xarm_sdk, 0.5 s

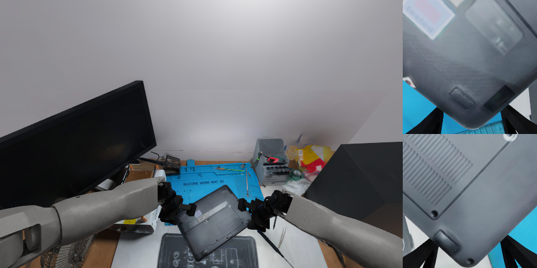R 495 -160 22, 8 34 -94, 97 -23 0, 65. L 504 156 24, -5 -20 -98, -97 23 1, 60. Base. Camera 157 61 875, 71 -1 -71, 0 -100 2
right.set_servo_cartesian([495.2, -160.3, 21.9, -179.7, -20.7, 76.6])
right.set_gripper_position(613)
left.set_servo_cartesian([504.2, 156.0, 24.4, 179.7, -11.6, -103.0])
left.set_gripper_position(563)
base.move(0.0, 0.0, 0.0)

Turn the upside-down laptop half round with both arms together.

right.set_servo_cartesian([494.6, -155.4, 24.0, -179.7, -21.6, 76.9])
right.set_gripper_position(754)
left.set_servo_cartesian([503.5, 146.5, 30.0, 180.1, -11.8, -103.6])
left.set_gripper_position(776)
